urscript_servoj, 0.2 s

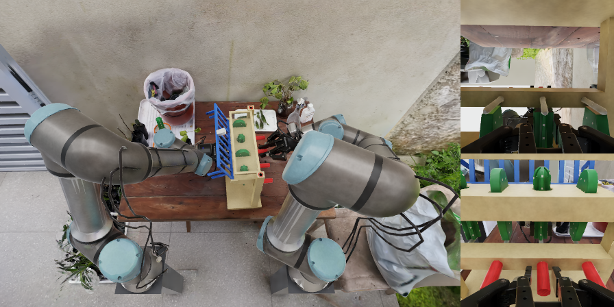R joints 62 -84 123 -87 -43 39, 420 -151 144, -6 87 -50, 100 7 -1, 30. L joints 57 -70 124 -60 -217 -185, 414 -62 167, 7 -100 6, 100 7 0, 27. Camera -134 -17 1036, 52 0 -85, 0 -100 0
servoj([1.0903, -1.4613, 2.1453, -1.5125, -0.7433, 0.6859]) # right
rq_move(167) # right
servoj([0.9907, -1.2139, 2.1644, -1.0540, -3.7903, -3.2273]) # left
rq_move(176) # left

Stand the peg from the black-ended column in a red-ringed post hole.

rq_move(168) # right
servoj([0.9912, -1.2170, 2.1636, -1.0559, -3.7885, -3.2279]) # left
rq_move(178) # left
